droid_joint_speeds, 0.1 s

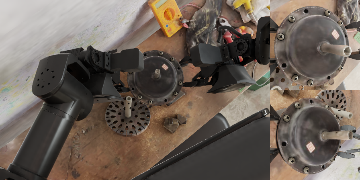R joints -1 -64 53 -106 -23 10 22, 281 -192 60, 22 62 -76, 94 -33 0, 48. L joints -29 17 -64 -79 -22 17 -71, 349 -42 61, -24 -42 -88, -88 48 1, 47. Camera 159 33 992, 16 -9 -98, -49 -87 0

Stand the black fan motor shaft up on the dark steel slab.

[0.00, 0.01, 0.00, 0.01, 0.01, 0.01, 0.01, 0.55, -0.10, 0.04, -0.17, -0.01, 0.15, 0.07, 0.11, 0.56]
